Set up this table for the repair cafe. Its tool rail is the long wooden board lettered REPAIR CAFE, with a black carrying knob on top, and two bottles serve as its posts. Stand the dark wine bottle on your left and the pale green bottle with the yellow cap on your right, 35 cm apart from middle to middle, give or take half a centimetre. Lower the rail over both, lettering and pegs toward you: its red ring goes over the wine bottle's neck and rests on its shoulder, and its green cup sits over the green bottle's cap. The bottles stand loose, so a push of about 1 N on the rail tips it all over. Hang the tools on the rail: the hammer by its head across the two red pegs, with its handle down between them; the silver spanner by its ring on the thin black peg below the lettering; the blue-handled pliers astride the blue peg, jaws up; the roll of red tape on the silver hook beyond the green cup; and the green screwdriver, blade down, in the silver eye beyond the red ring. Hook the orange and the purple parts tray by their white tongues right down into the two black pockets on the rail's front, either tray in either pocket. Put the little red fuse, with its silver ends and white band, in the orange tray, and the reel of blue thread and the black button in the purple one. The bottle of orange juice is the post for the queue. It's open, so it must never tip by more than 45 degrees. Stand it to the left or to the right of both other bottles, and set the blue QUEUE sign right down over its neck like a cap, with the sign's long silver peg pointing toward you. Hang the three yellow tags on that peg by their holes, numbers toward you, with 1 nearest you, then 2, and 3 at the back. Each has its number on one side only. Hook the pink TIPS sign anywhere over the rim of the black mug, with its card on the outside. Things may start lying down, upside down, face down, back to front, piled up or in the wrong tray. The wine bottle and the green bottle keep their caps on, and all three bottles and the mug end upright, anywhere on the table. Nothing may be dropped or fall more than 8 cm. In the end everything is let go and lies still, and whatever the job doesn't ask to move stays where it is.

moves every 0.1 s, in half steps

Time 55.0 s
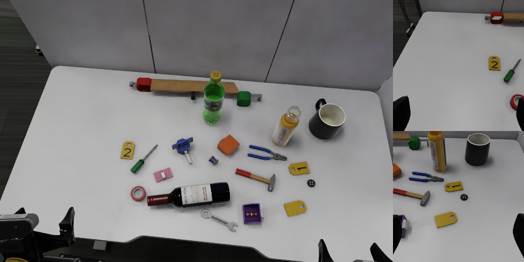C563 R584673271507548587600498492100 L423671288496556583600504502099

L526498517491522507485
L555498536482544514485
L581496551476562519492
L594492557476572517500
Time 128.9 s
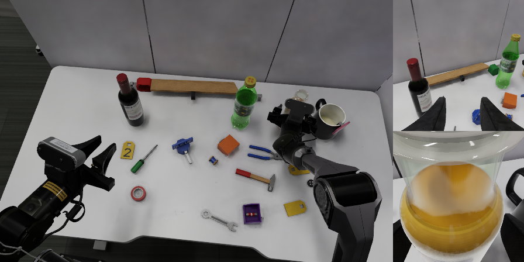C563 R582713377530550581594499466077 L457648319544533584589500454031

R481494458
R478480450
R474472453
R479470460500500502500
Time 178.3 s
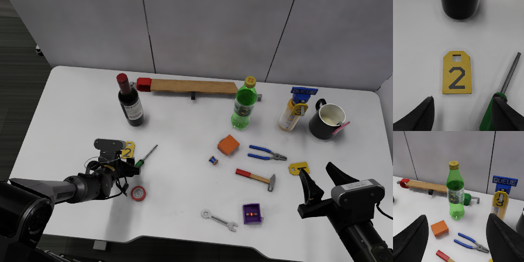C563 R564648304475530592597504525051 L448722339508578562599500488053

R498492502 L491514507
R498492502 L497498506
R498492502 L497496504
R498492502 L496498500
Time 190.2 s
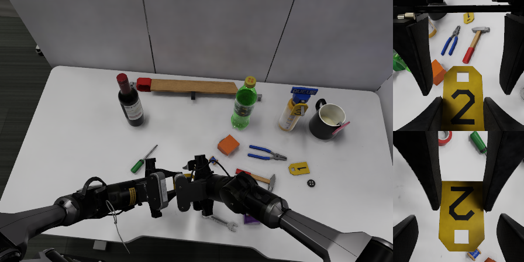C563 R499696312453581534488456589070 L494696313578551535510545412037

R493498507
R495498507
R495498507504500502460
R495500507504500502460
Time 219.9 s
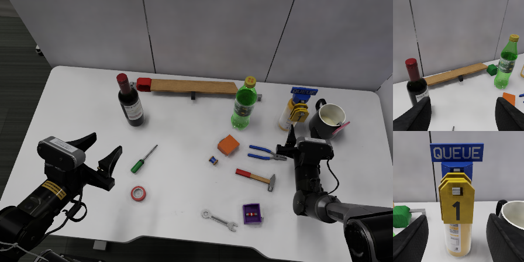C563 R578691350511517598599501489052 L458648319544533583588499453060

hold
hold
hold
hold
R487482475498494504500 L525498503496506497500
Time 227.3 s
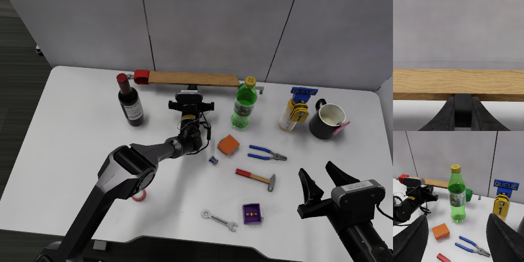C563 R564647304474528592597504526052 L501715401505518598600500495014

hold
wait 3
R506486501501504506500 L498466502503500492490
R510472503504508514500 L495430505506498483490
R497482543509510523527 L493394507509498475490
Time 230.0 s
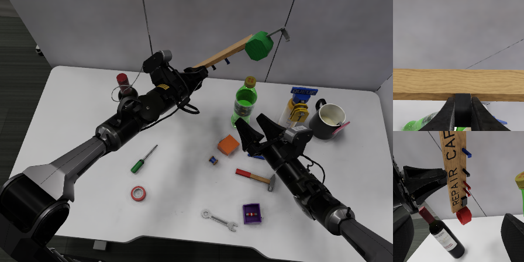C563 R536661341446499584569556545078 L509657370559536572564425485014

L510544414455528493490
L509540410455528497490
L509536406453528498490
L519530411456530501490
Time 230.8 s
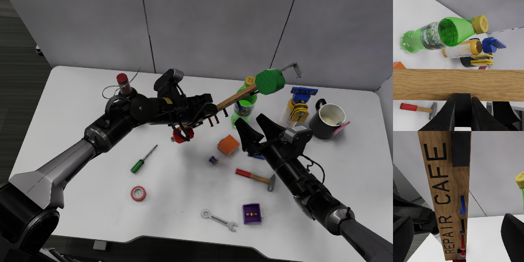C563 R536661341446499584569556545078 L516664347574559534563422498014

L524514485486512504490
L511512491490506501490
L507508495492504501490
L507508495494502501490
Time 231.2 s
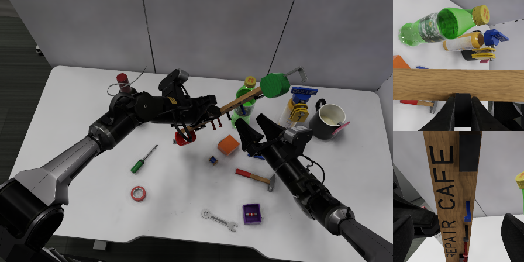C563 R536661341446499584569556545078 L517665346574560531564423498014

L507508495494502499490
L505508495
L505504495
L504500498
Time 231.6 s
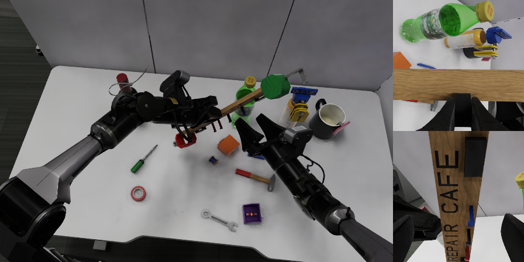C563 R536661341446499584569556545078 L517666345574561529564423499014

hold
hold
hold
hold
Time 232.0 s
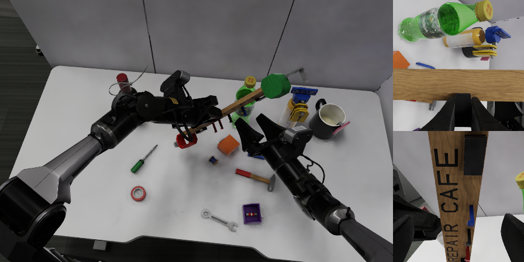C563 R536661341446499584569556545078 L518666345574561528564423500014

hold
R495500507
R490500515
R487498522
R487494524
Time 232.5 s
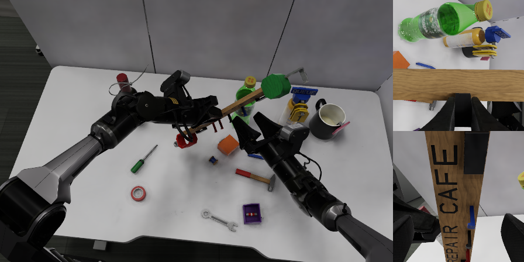C563 R534661343446499584569556546078 L518666345574561528564423499014

R487494524
R487496526
R487498526496502498500
R489500524
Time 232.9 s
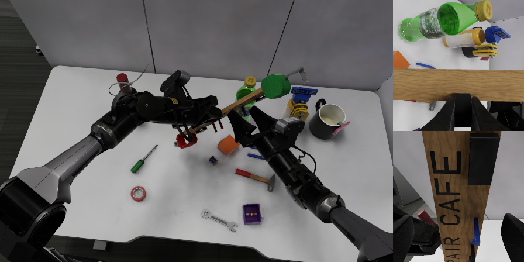C563 R531660346446498584569556546078 L518666345574561528564423499014

R492502517
R494504517
R494504517
R494502515
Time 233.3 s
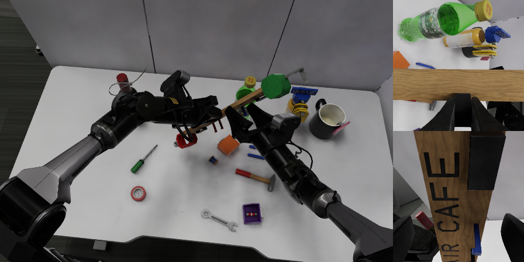C563 R530661349446499584569556545078 L518666345574561528564423499014

R494500515
R494500517
R494500515
R497502510
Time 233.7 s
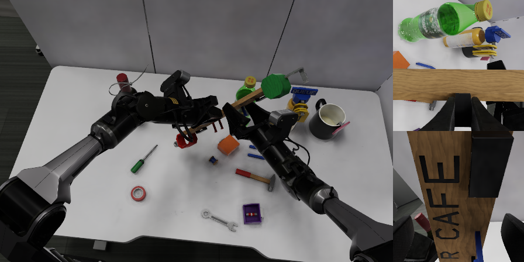C563 R529661351446499584569556545078 L518666345574561528564423499014

R499502506
R500502504
hold
hold
hold
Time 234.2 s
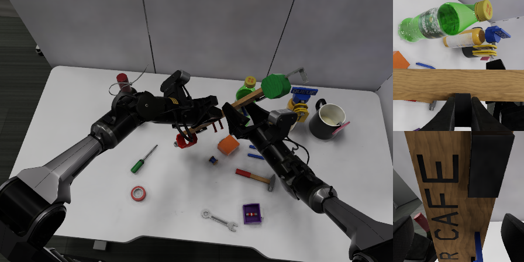C563 R529661351446499584569556545078 L518666345574561528564423499014

R500500502498500498460
R500500502500500500460
R500500500500500500472
R500498500500500500489
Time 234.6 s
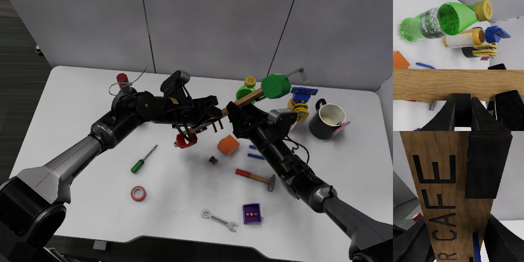C563 R529661351446500584570556544046 L518666345574561528564423499014

R500498500500500500489
R500500500500500500490
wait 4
L500500500500500500523
L500500500500500500523
L500500500500500502517
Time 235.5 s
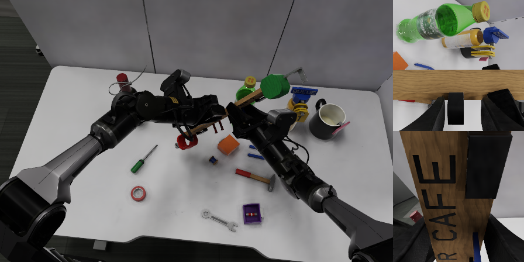C563 R529662352447502585570556543046 L518665345574560529563423499034

R500492498 L500504498
R500488498 L500506498
R500490498 L498508498
R500490498 L498506498
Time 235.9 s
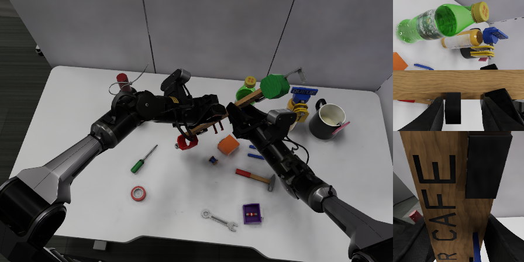C563 R529663352447502585571556543046 L518665345574560529563423499036

R500490498 L491502495
R500492498 L485496494
R500492498 L481490490
R500494498 L476490489
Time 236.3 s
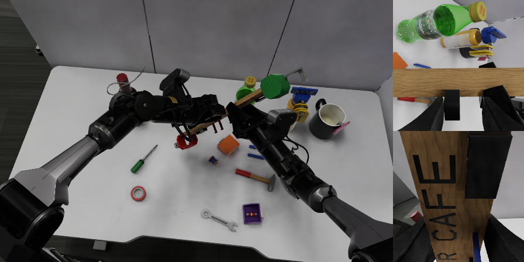C563 R529662352446501584570556544046 L517663345574560529563423498036

R500496498 L470488487
L466488488
L454478483
L443470479
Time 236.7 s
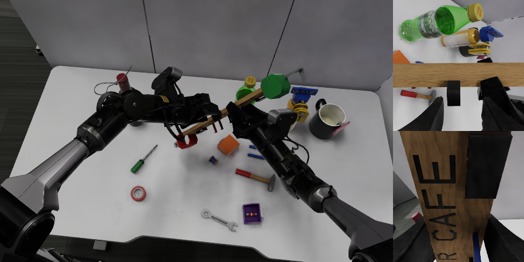C563 R529661352446501584570556544046 L512659343574560529563423498036

L456480483
L473494489
L487506494
L491512495
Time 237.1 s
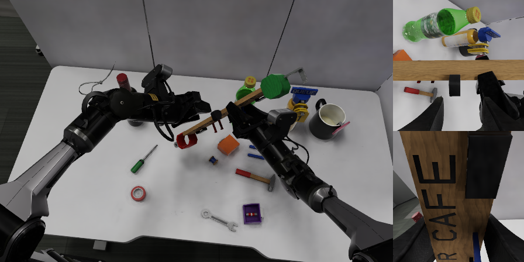C563 R529661351446501584570556544046 L509656342574560530563423498036

L492510497
L492508497
L494506497
L496502498
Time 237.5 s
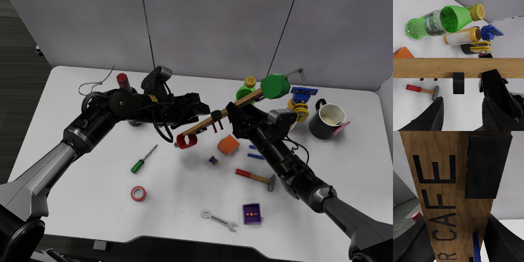C563 R529661351446501584570556544046 L508657341574561528564423499036

hold
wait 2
R484492518496500515490 L473486489513500506500
R466484536489502527490 L445472476524500515500
R456474552487504540490 L411466462543500525500
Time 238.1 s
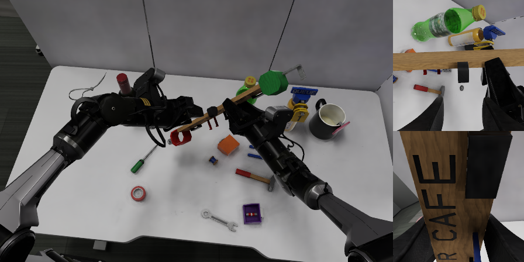C563 R525659354447498584565562543046 L502655338571562533567426493036

R457470560485506546490 L392468457556500529500
R461470559485506546490 L384478456565498534500
R461472557485504546490 L382482458569498536500
R458470553485502546490 L382486460571498538500
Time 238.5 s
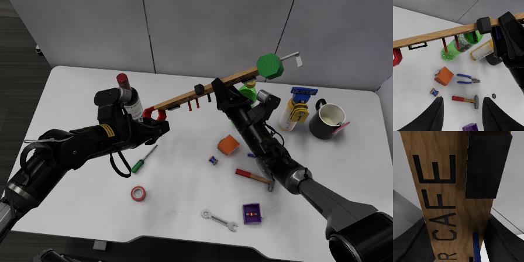C563 R518653363451489586548580537046 L482651328560560553580447471036

R456468550487502546490 L384486460571500540500
R451468546487500546490 L392488461571500538500
R447470545488496548490 L399488464571500538500
R449490546483496546490 L420490473567500534500
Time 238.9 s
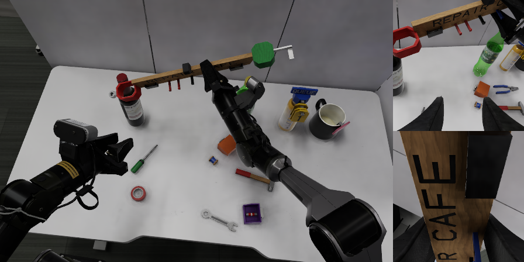C563 R510647370456481588525591533046 L464650320549547574587478456036

R451508548479498543490 L439490479562500533500
R472542552470504536490 L467490492541500521500
R488566552463508529490 L486488500524500511500
R506578546462510521490 L500488504510502503500
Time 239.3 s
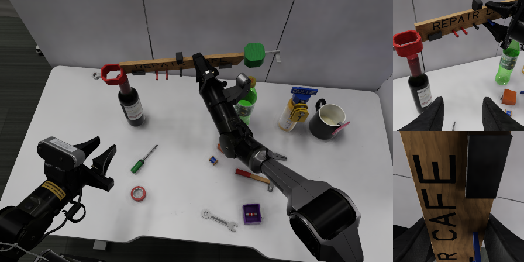C563 R505651377461484591509597521046 L457650318543536583589499454036

R515578539464512516490 L506490503
R518566530471510512490 L506492503
R517554524475510509490 L506492503
R510532517485506506490 L504494503
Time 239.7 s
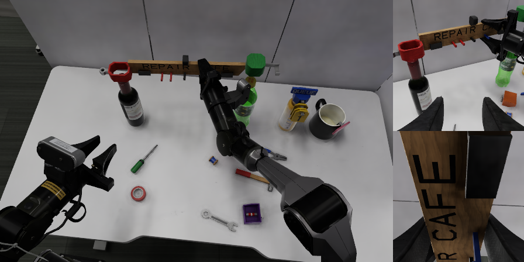C563 R508664381469498595501600502046 L457649318544534583589500454036

R505516511492502503490 L504496502
R503506508
R501502506
R499502506
R498502504
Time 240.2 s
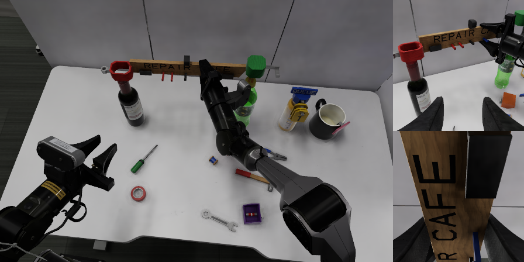C563 R509665382470500595500600500046 L457648318544534583588500453036

R498502504
R498502502
hold
hold
